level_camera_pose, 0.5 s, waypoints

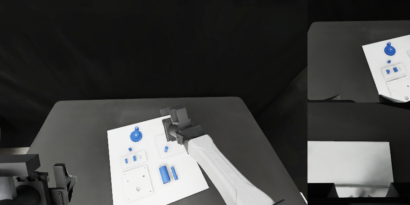R 88 601 281, -19 80 57, 95 0 30, 27. L -254 414 56, -2 65 76, 100 0 3, 74. Camera 642, 1 77 63, 100 -1 0
R522650320481580557595500530027 L436604264498565576600500503074

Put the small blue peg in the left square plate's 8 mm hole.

R522651320482580557595500530027
